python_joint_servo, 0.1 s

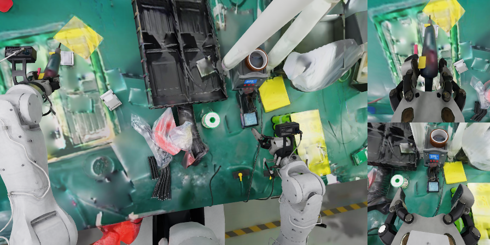R joints -89 -73 91 -126 -74 0 64, 454 -250 201, 79 11 -60, 16 -99 2, 120. L joints 31 -51 -62 -43 42 -8 -59, 607 516 162, 50 5 -87, 9 -100 0, 48. Camera 444 192 965, 2 -16 -99, 0 -99 16
right.servo_j([-1.560, -1.278, 1.594, -2.202, -1.288, 0.001, 1.120])
right.gripper.move(0.120)
left.servo_j([0.543, -0.883, -1.087, -0.754, 0.742, -0.146, -1.034])
left.gripper.move(0.048)

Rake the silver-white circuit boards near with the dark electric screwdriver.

left.servo_j([0.566, -0.883, -1.086, -0.749, 0.741, -0.156, -1.007])
left.gripper.move(0.005)
